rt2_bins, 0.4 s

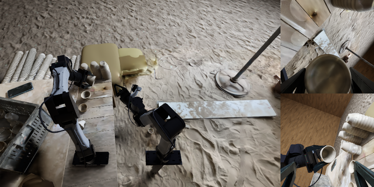R 349 56 710, 78 62 11, 28 -19 -94, 88. L 425 237 696, 39 -53 -76, 73 -33 60, 63. Camera -187 -48 1427, 57 -3 -82, -2 -100 2

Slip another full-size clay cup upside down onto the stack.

0 128 129 127 127 129 129 27 136 164 123 195 99 95 97
